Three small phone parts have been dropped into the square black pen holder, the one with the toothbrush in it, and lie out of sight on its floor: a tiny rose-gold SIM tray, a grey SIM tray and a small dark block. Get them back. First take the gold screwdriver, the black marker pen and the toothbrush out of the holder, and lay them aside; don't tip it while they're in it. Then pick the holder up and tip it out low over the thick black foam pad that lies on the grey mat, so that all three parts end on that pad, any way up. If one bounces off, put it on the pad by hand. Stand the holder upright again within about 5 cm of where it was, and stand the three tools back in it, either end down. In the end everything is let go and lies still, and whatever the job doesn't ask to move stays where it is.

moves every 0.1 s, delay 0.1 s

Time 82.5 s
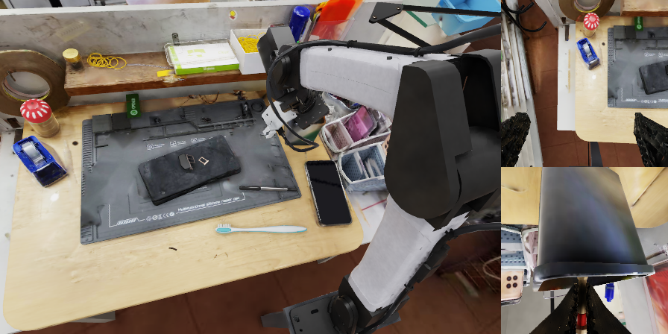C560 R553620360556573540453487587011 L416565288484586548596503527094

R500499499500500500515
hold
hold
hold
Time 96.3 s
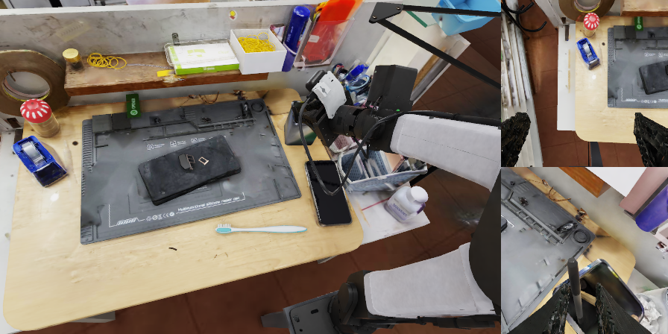C560 R547616354449559562562474575025 L416565288484586548596503527094

R508487465492497492500
R501492463490495487500
R494501460488494481500
R491505461487494477500
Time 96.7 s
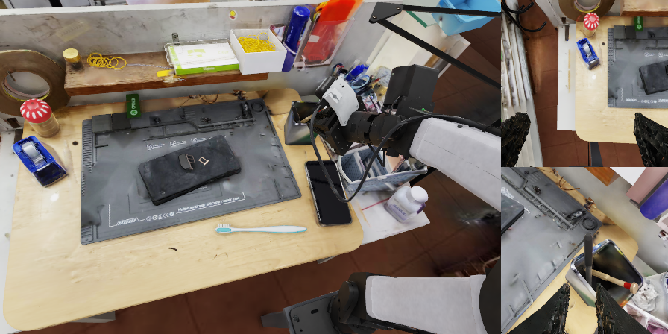C560 R549613344452567557557474578025 L416565288484586548596503527094

R487508460486492474513
R488510460486493473513
R491510460486494472507
R493509459487494472500
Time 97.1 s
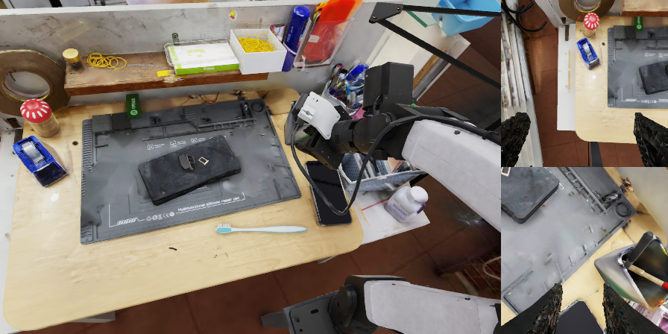C560 R541618333463582543542474587038 L416565288484586548596503527094

R494507460487495472500
R495506461488495472500
R495505461488496473500
R496505461488497473500
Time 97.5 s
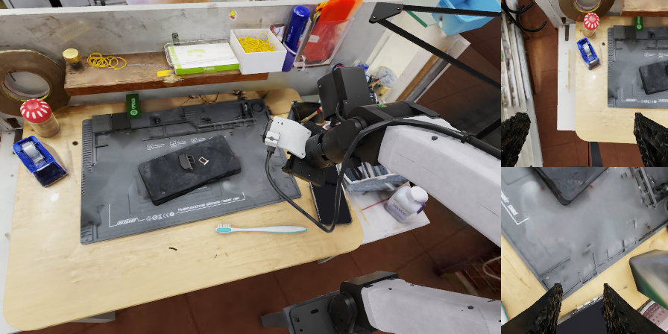C560 R534622322478593529524476594038 L416565288484586548596503527094

R497507461488497472500
R497509461487497471500
R498510460487497471500
R498508461488497471500
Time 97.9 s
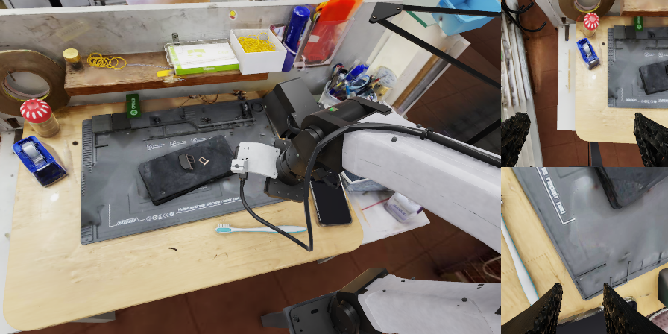C560 R526626311495599516509485598038 L416565288484586548596503527094

R496507463490496471500
R494506465491495472500
R494509472494496476500
R497510480496497480500
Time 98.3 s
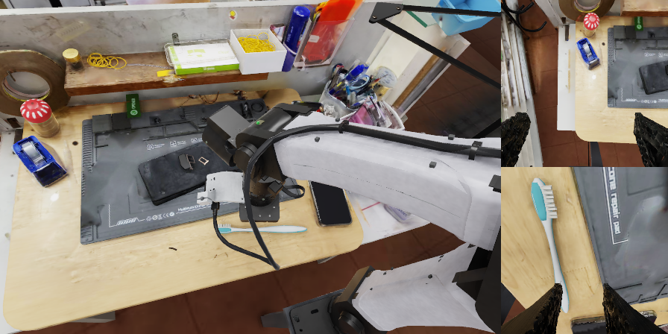C560 R518632301514599505497495600038 L416565288484586548596503527094

R501510486498498484500
R504504492500499487500
R508503495501499489500
R510502497501499490500
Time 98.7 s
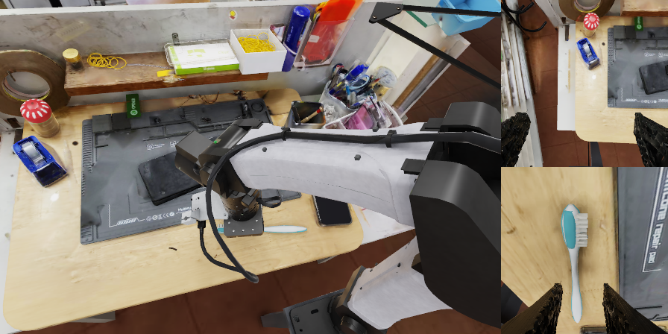C560 R516637297521598501495500600038 L416565288484586548596503527094

R511504498502499490500
R511505498502499490500
R511506498502499491500
R513507497501499491500
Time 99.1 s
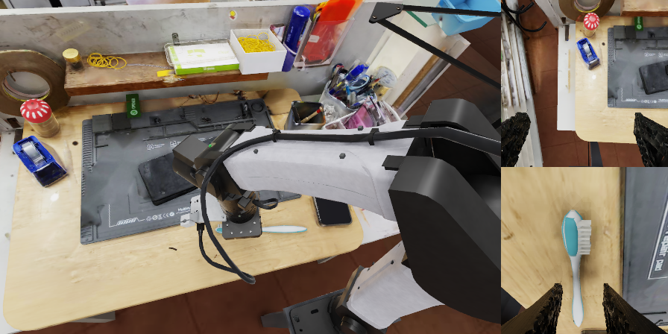C560 R516639297523597501494501600038 L416565288484586548596503527094

R515507496501499490500
R515507495501499490500
R514504496501499490500
R513501497501499491500
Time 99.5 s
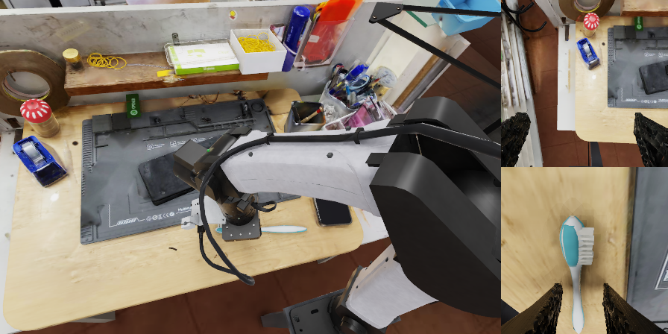C560 R516642296524597500495502600038 L416565288484586548596503527094

R513499497502499491500
R513499497502499491500
R513499497501499491500
R513499497501499491500
R512499497501499492500
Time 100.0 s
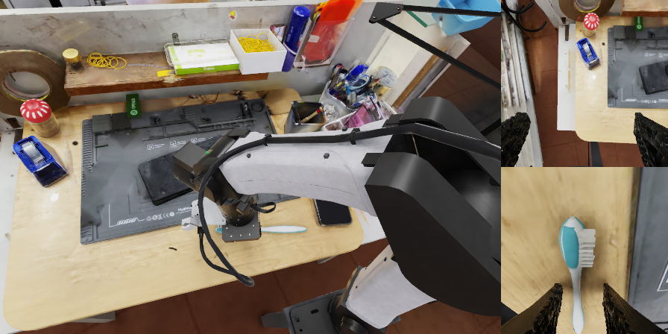C560 R517642296525597501494500600038 L416565288484586548596503527094

R512499497500499493500
R512499497499500494500
R510499496499500495500
R507499496498500497500
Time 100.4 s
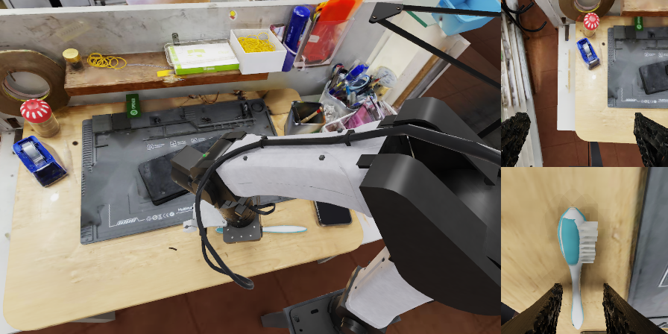C560 R519642296530595503493499600038 L416565288484586548596503527094

R504499497
R501499498
hold
R498499500
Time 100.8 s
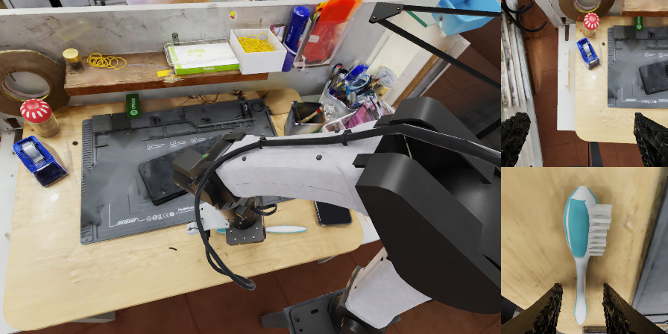C560 R520642295532595502493501600038 L416565288484586548596503527094

R498499500
R498499500
R498499500
R498499500
R497499500
R497499500
R498499500
R498499500500500501462
R498499500500500501462
R498499500500500501484
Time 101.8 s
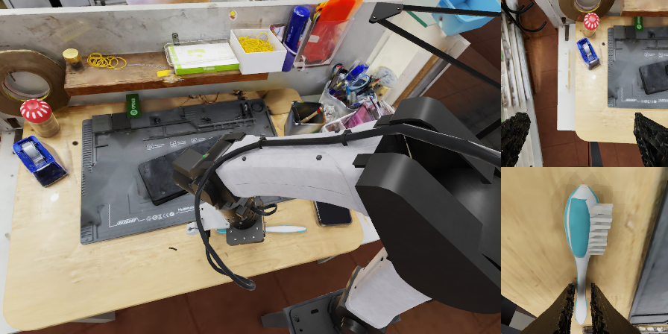C560 R520642295532595501493501600006 L416565288484586548596503527094

R498499500501500501495
R498499501501500501495
R499499501501500501495
R501482500499499500495
R503465498498498500495
R501452508500498508495
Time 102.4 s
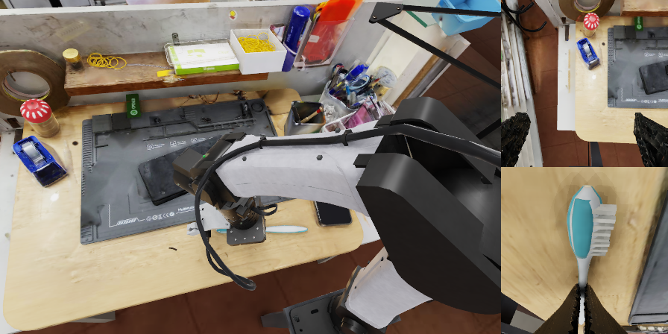C560 R521640295533594500493502600006 L416565288484586548596503527094

R498446519503499516495
R502449527504501521495
R504452531505502523495
R502455532505502525495
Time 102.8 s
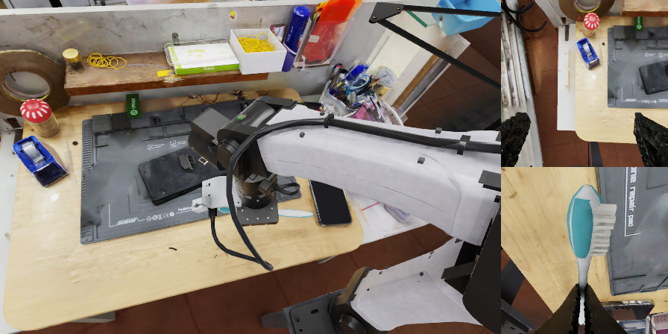C560 R522624302515599505496496600006 L416565288484586548596503527094

R500454533506501527495
R497453534507500528495
R496451535508500529495
R495451537509500529495
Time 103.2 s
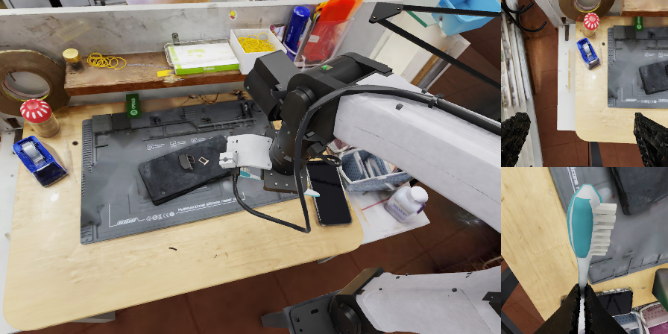C560 R525611312490599510505490599006 L416565288484586548596503527094

R495451539510500530495
R496451541512500531495
R496450543513500531495
R497450547515501531495
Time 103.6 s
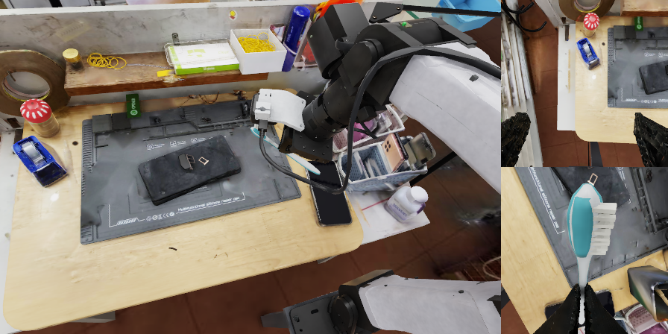C560 R529600322467593517515488598006 L416565288484586548596503527094

R497450551517501532495
R499458552516500530495
R501464555517500529495
R499471549516499523495
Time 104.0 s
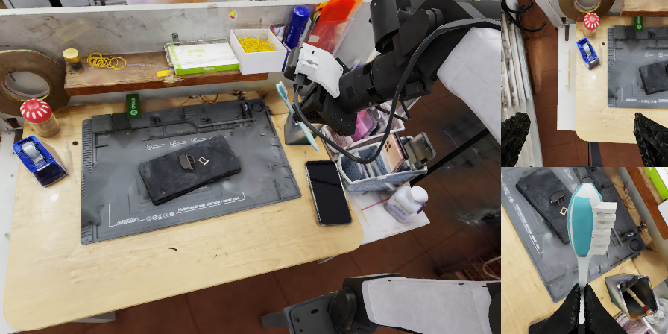C560 R533590333446580527526486596006 L416565288484586548596503527094

R501474547516499521495
R502475545516499519495
R505476544515500517495
R505478540515500515495
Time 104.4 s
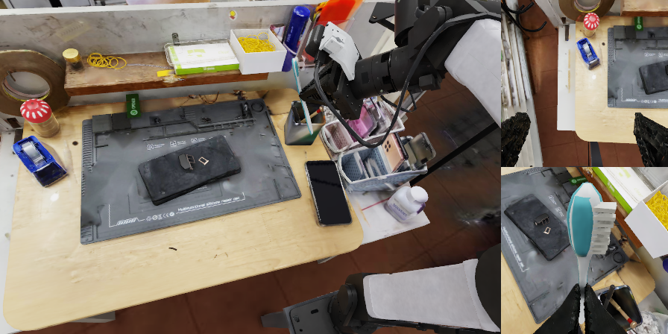C560 R536588342435569532532486594006 L416565288484586548596503527094

R501479531514499511495
R502482528512500509495
R503485526511500507495
R505488527509501506495
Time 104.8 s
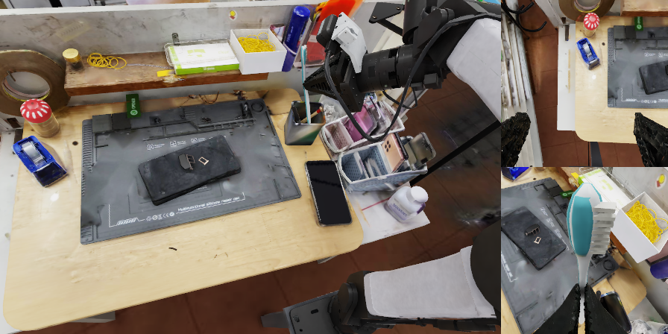C560 R537587346431563535533485593006 L416565288484586548596503527094

R506488526509501506495
R506487526509501506495
R507487525509502506495
R507488525509502506495
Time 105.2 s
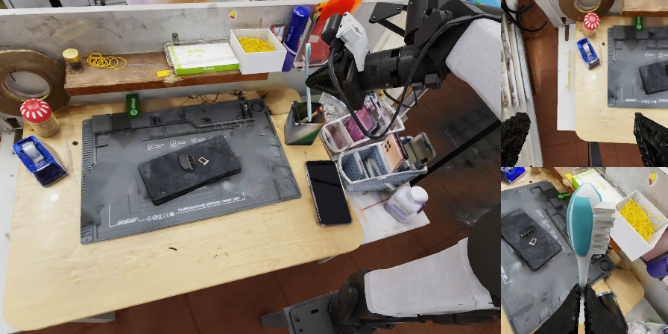C560 R539588349430561537535485592006 L416565288484586548596503527094

R505487522509501505495
R503487520508501504495
R501487518508500504495
R501487518508500504495
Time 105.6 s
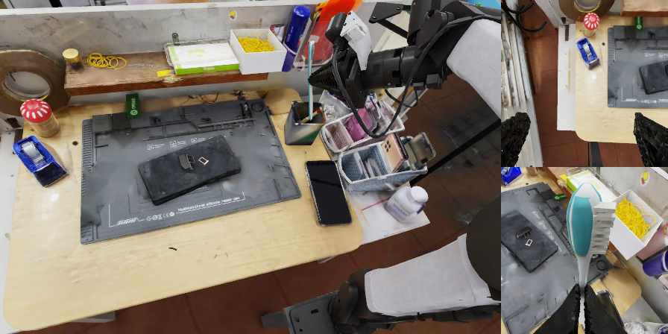C560 R540588350429560538537485592006 L416565288484586548596503527094

R501487518508500504495
R501488518508500503495
R502489515508500502495
R501492511506500502495
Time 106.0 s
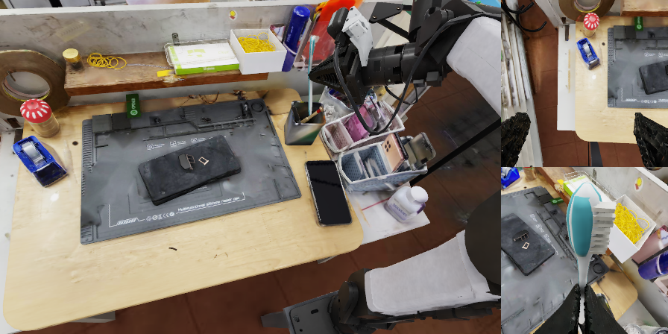C560 R540586353428557540537483591006 L416565288484586548596503527094

R501495507504500501495
R500497504
hold
hold
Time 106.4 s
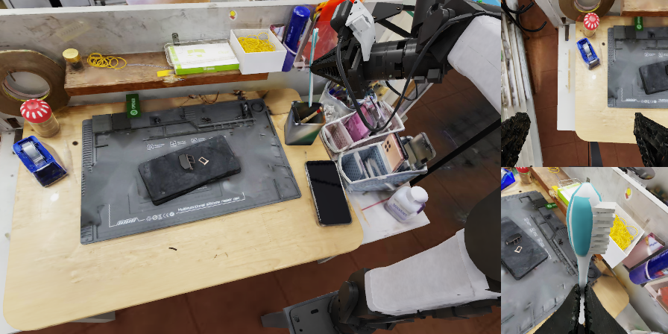C560 R540584354427554542537480591006 L416565288484586548596503527094

hold
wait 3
R503512502502500499495
R507522506504499499495
R510537506504499499495
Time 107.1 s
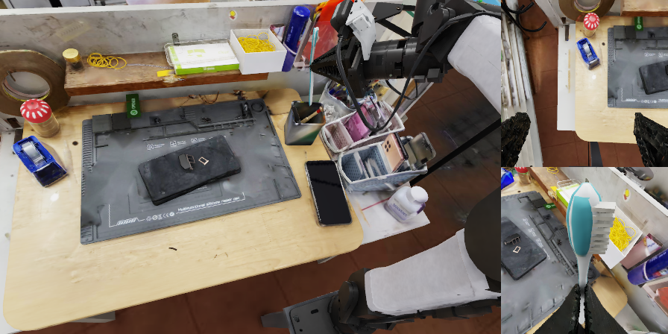C560 R541585355427553543537478590006 L416565288484586548596503527094

R511548504
R507538501
R506532501
R505528501503498499495
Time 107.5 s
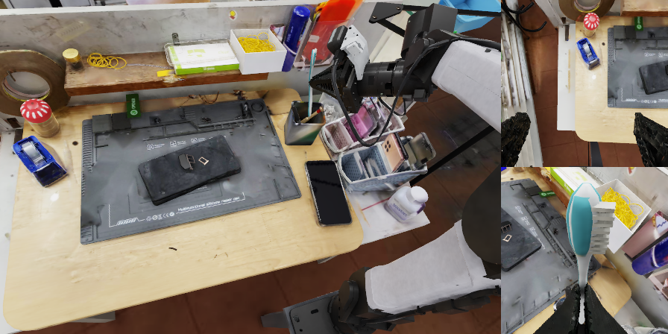C560 R544596357428554544538478590006 L416565288484586548596503527094

R506531499
R504528497
R503525496
R503526494498499500495
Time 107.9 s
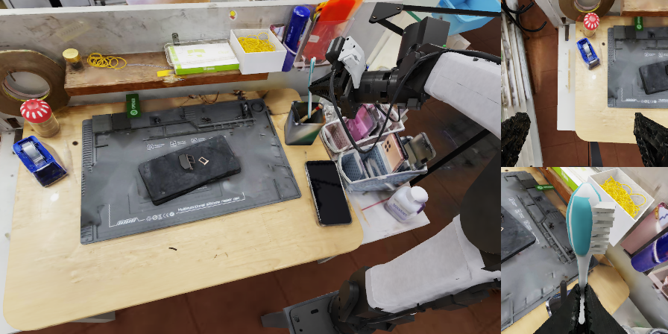C560 R545600358428553545537474589006 L416565288484586548596503527094

R504529492495500501495
R504531490493500501495
R504534489492500501495
R505537488490500501495
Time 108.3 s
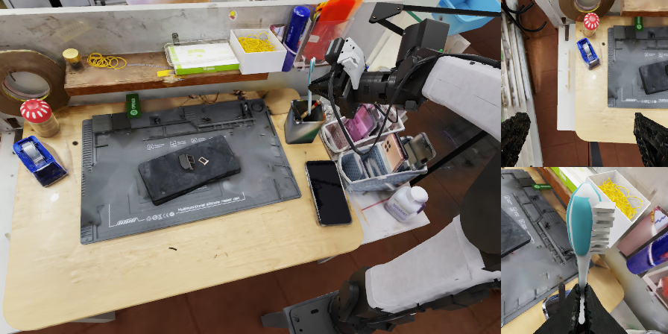C560 R545600359428551547537470588006 L416565288484586548596503527094

R505539486489500502495
R506541485488501502495
R506541485487501502495
R505540485487501502495
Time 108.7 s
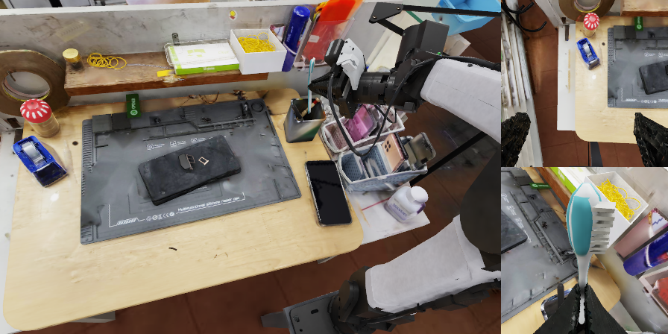C560 R545600360428550548536467587006 L416565288484586548596503527094

R505539484486501502495
R505539484486501502495
R505539484485501502495
R505539484485501502495
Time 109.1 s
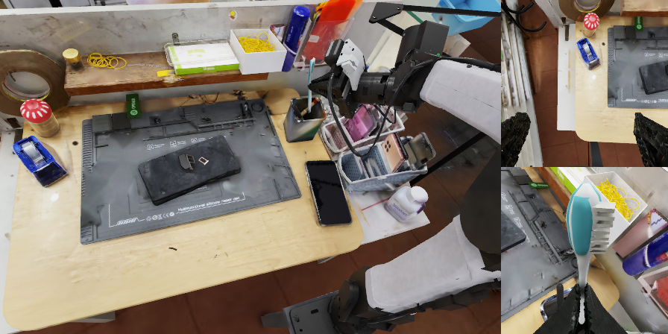C560 R545601360428550549536467587006 L416565288484586548596503527094

R504537483486501502495
R505535483486501502495
R500500500500500500495
R500500500500500500495
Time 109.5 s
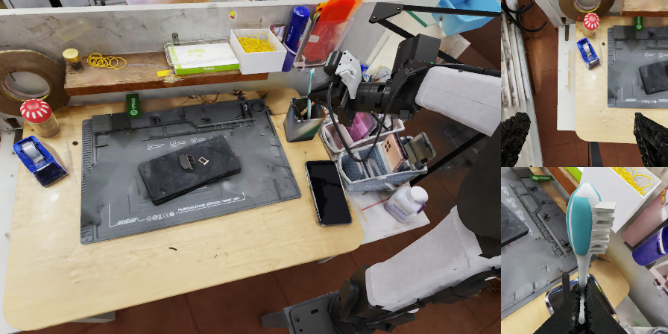C560 R548612357428554543539480590006 L416565288484586548596503527094

R496480506508499498495
R496479507508498498495
R496479507508498498495
R495479507508498498521
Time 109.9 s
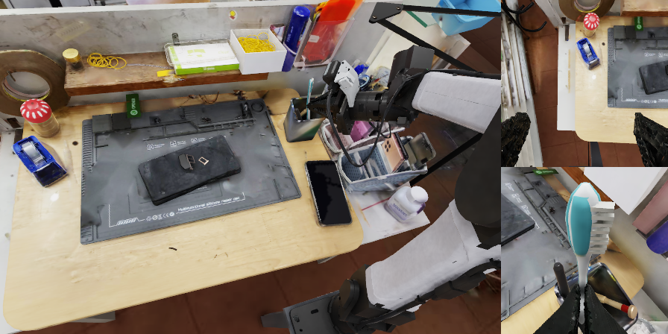C560 R548612357428554543539480590006 L416565288484586548596503527094

R495479507508498498521
R495479507508498498516
R496479506508499498500
R497481505507499498500
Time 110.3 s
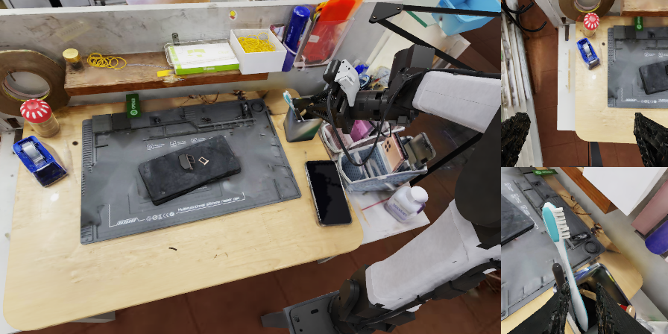C560 R548611358428554544539479590025 L416565288484586548596503527094

R497484504506499499500
R503480494504498499500
R508481485501497500500
R512483477498496501500
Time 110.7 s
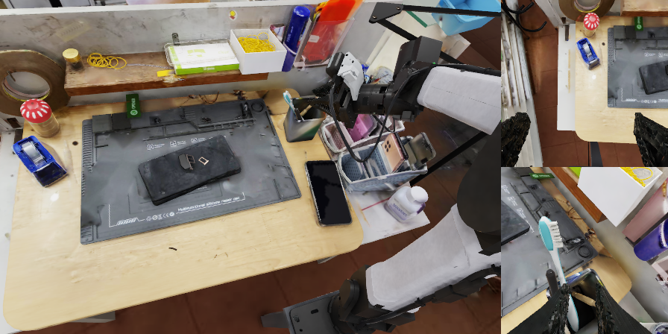C560 R549605359428552546537472589025 L416565288484586548596503527094

R510491477495497502500
R519488482497500502500
R526482486499502501500
R521484488499502501500
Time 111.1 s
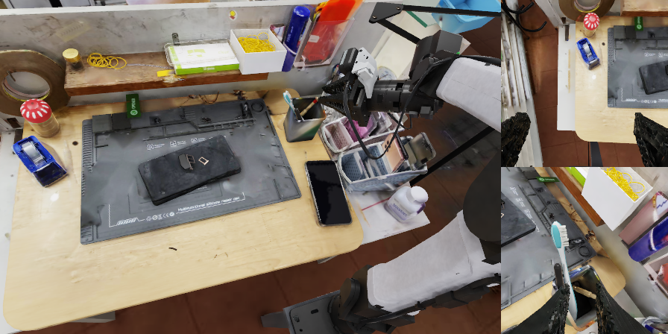C560 R554601355428552545536472589025 L416565288484586548596503527094

R513489490
R504496493
R500501493497500503500
R500502492496501503500
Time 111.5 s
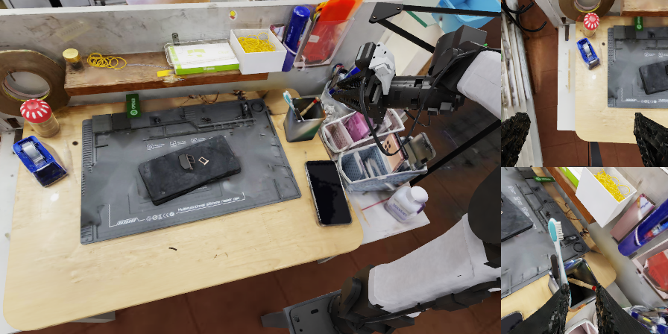C560 R557597355429552547536469588025 L416565288484586548596503527094

R500502493496501503500
R501503493496501503500
R501503494497501502500
R500503496
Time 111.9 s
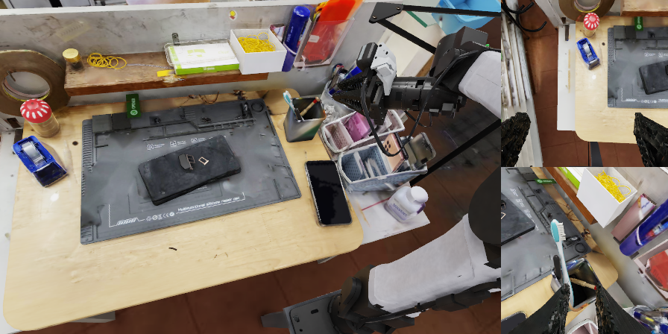C560 R557597354428552547537471588025 L416565288484586548596503527094

R499503497
R499504498
R499504498
R499503499
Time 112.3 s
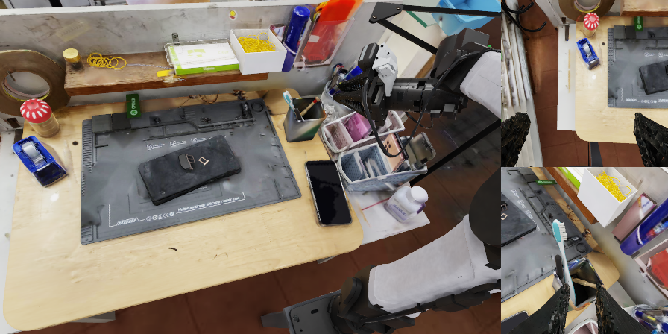C560 R557597353428552547537472588025 L416565288484586548596503527094

R499502500
hold
hold
hold
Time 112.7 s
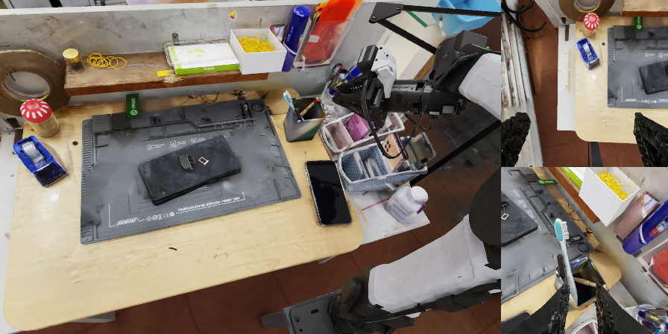C560 R557598353428552546537473589025 L416565288484586548596503527094

hold
hold
hold
hold
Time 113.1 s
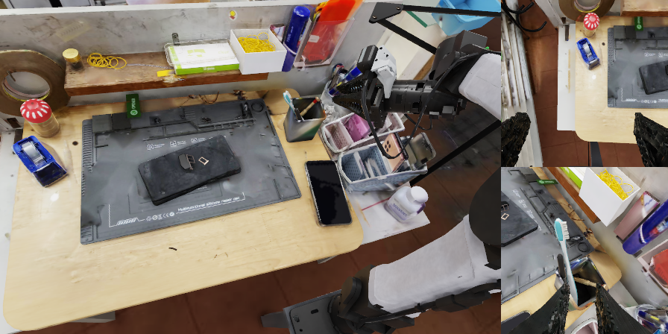C560 R557598353428552546537473589025 L416565288484586548596503527094

hold
hold
hold
hold
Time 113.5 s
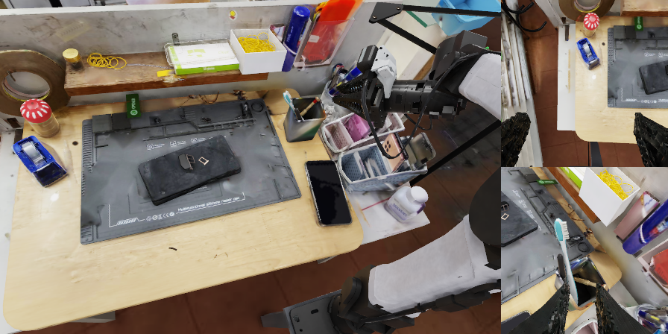C560 R557598353428552546537473589025 L416565288484586548596503527094

hold
hold
hold
hold
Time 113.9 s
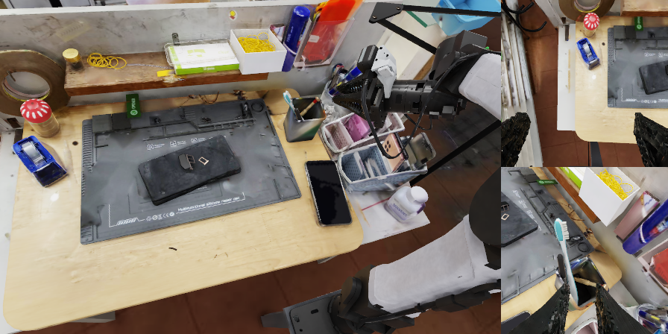C560 R557598353428552546538473589025 L416565288484586548596503527094

done
